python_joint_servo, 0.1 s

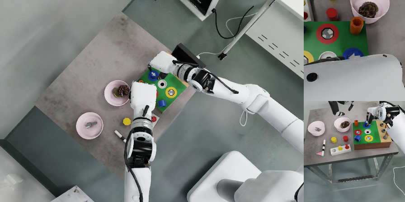R joints -69 -7 36 -73 59 30 62, 630 -44 92, 10 52 -85, 100 -3 9, 36, tips -39 122 190, -44 175 208, -50 121 152, -70 125 143, -91 131 136. L joints -93 32 -55 -81 -17 -13 -54, 547 63 238, 5 -19 -98, 62 -76 18, 24, tips 22 98 202, 22 159 213, 33 118 159, 55 122 155, 77 127 151. Camera 441 145 1001, 12 -11 -99, -69 -73 0
right.servo_j([-1.202, -0.115, 0.632, -1.269, 1.034, 0.516, 1.079])
right.gripper.move(0.036)
right.move_thumb(-0.039, 0.122, 0.190)
right.move_index(-0.044, 0.175, 0.208)
right.move_middle(-0.050, 0.121, 0.152)
right.move_ring(-0.070, 0.125, 0.143)
right.move_little(-0.091, 0.131, 0.136)
left.servo_j([-1.628, 0.555, -0.960, -1.413, -0.301, -0.231, -0.944])
left.gripper.move(0.024)
left.move_thumb(0.022, 0.098, 0.202)
left.move_index(0.022, 0.159, 0.213)
left.move_middle(0.033, 0.118, 0.159)
left.move_ring(0.055, 0.122, 0.155)
left.move_little(0.077, 0.127, 0.151)

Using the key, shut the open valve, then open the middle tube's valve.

right.servo_j([-1.226, -0.151, 0.631, -1.330, 1.032, 0.494, 1.115])
right.gripper.move(0.042)
right.move_thumb(-0.039, 0.123, 0.190)
left.gripper.move(0.030)
left.move_thumb(0.022, 0.099, 0.201)
